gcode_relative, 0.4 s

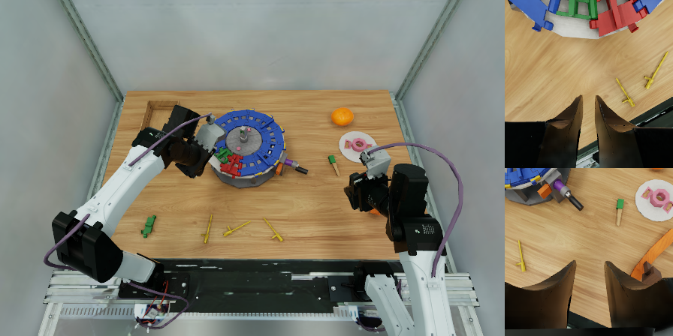R 218 -251 217, 77 33 -54, 40 -92 1, 36. L 292 176 179, 37 -26 -89, -67 -74 -6, 14. Camera -142 -3 941, 50 2 -86, 2 -100 -2

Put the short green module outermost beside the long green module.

T1 G91 G1 X0.0 Y0.0 Z0.0 A0.0 B0.0 C0.0 S36.0
T2 G91 G1 X-18.7 Y34.4 Z-5.2 A2.6 B1.8 C-8.7 S14.1
